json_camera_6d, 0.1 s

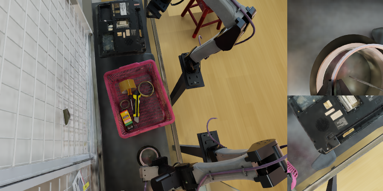R 43 -383 749, -43 3 90, 46 -86 25, 89. L 33 326 796, -53 11 84, -8 -99 8, 4. Camera 928, 0 -27 -96
{"right": {"position": [0.043, -0.383, 0.749], "rotation": [-0.780, -0.517, -0.353, 0.455, -0.856, 0.246], "gripper": 0.089}, "left": {"position": [0.033, 0.326, 0.796], "rotation": [-0.844, 0.023, -0.536, -0.080, -0.993, 0.084], "gripper": 0.004}}

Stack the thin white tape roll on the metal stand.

{"right": {"position": [0.043, -0.382, 0.749], "rotation": [-0.781, -0.516, -0.352, 0.454, -0.856, 0.247], "gripper": 0.090}, "left": {"position": [0.031, 0.332, 0.806], "rotation": [-0.844, 0.011, -0.536, -0.071, -0.993, 0.093], "gripper": 0.000}}
